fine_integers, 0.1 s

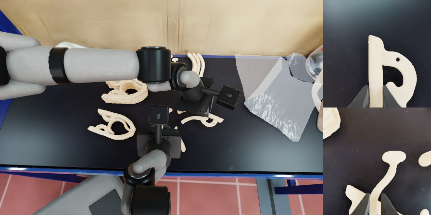R 448 73 41, 48 64 -61, 80 -60 1, 9. L 573 36 41, 25 -43 -87, -88 -48 -2, 11. Camera 365 -80 550, 21 36 -91, 83 -56 -3
44849,7312,4124,-22406,-11315,-11131,918,57284,3581,4143,24210,-14456,6543,1133

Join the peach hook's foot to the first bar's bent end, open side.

44841,7316,4124,-22409,-11298,-11112,0,56962,3881,4243,24416,-14416,6507,0
